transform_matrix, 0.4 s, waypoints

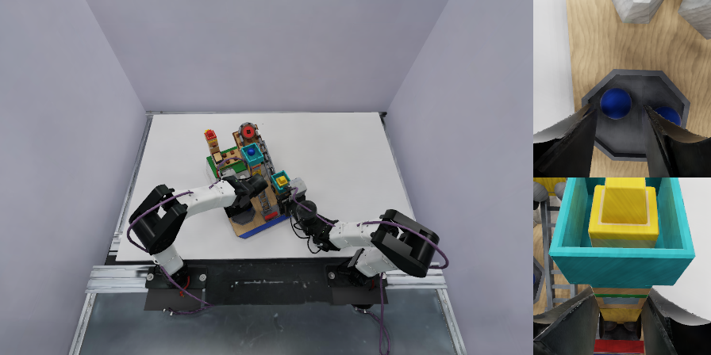R 264 -61 94, 88 44 -21, 45 -89 1, 31. L 241 113 31, 42 25 -87, 48 -88 -2, 42. Camera -173 14 950, 51 -2 -86, -1 -100 1
right matrix: 0.184 0.447 0.875 0.264 0.101 -0.894 0.436 -0.061 0.978 0.008 -0.210 0.094; gripper: 0.031
left matrix: 0.769 0.481 0.420 0.241 0.414 -0.876 0.246 0.113 0.487 -0.016 -0.873 0.031; gripper: 0.042

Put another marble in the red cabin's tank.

right matrix: 0.185 0.447 0.875 0.264 0.101 -0.895 0.435 -0.061 0.978 0.008 -0.210 0.095; gripper: 0.017
left matrix: 0.773 0.477 0.419 0.241 0.408 -0.879 0.248 0.114 0.486 -0.020 -0.874 0.031; gripper: 0.039
